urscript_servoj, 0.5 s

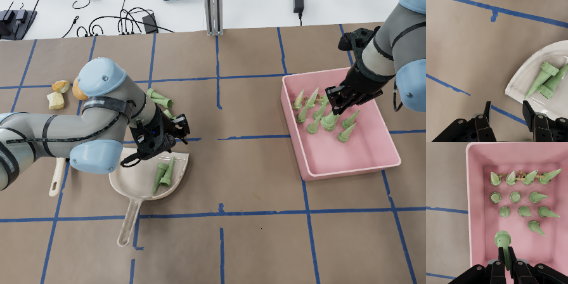R joints 80 -83 105 -111 -85 -16, 530 -307 195, 0 9 -100, 9 -99 -9, 10. L joints -97 -101 -115 -52 75 153, 482 110 123, 0 -28 -96, -34 90 -26, 48. Camera 177 -14 797, 42 3 -91, -2 -100 -5
servoj([1.3988, -1.4569, 1.8330, -1.9295, -1.4881, -0.2736]) # right
rq_move(227) # right
servoj([-1.6883, -1.7587, -2.0050, -0.9029, 1.3081, 2.6668]) # left
rq_move(115) # left

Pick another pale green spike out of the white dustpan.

servoj([1.3923, -1.4623, 1.8413, -1.9543, -1.5806, -0.2924]) # right
rq_move(255) # right
servoj([-1.7564, -1.7520, -2.0660, -0.8773, 1.5806, 3.2977]) # left
rq_move(114) # left
